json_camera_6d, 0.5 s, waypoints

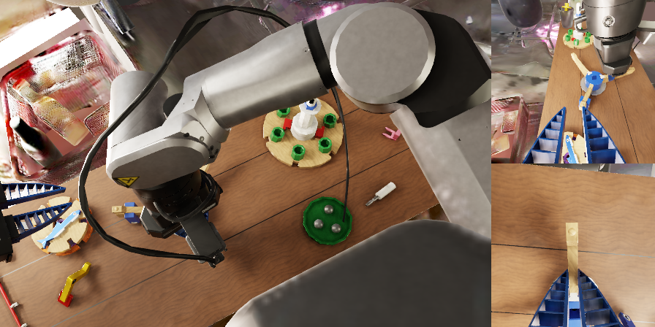R -84 111 706, 13 53 84, -84 51 -20, 10. L -268 53 604, 76 -19 62, 48 82 -32, 22. Camera 878, 0 -36 -93
{"right": {"position": [-0.084, 0.111, 0.706], "rotation": [0.534, 0.672, -0.513, -0.835, 0.514, -0.196], "gripper": 0.010}, "left": {"position": [-0.268, 0.053, 0.604], "rotation": [0.449, -0.540, -0.712, 0.476, 0.819, -0.321], "gripper": 0.022}}

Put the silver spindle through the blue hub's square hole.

{"right": {"position": [-0.084, 0.112, 0.707], "rotation": [0.535, 0.672, -0.512, -0.835, 0.515, -0.196], "gripper": 0.022}, "left": {"position": [-0.268, 0.053, 0.604], "rotation": [0.449, -0.540, -0.712, 0.475, 0.819, -0.321], "gripper": 0.022}}
